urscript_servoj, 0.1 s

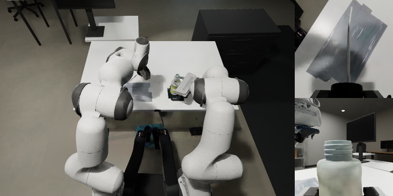R joints -2 35 -12 -119 115 95 -109, 633 -219 162, 59 81 0, 81 -59 0, 43. L joints -22 23 4 -101 6 129 -96, 639 47 251, 12 7 -99, 87 48 14, 33. Camera -161 41 1122, 56 -3 -83, -5 -100 1
servoj([-0.0397, 0.6187, -0.2094, -2.0763, 2.0026, 1.6574, -1.8949]) # right
rq_move(115) # right
servoj([-0.3921, 0.3991, 0.0703, -1.7635, 0.1071, 2.2527, -1.6806]) # left
rq_move(146) # left

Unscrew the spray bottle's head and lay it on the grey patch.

servoj([-0.0653, 0.6303, -0.2301, -2.0458, 1.9392, 1.6201, -1.8586]) # right
rq_move(255) # right
servoj([-0.4271, 0.5262, 0.1049, -1.6503, 0.1998, 2.1346, -1.7133]) # left
rq_move(255) # left
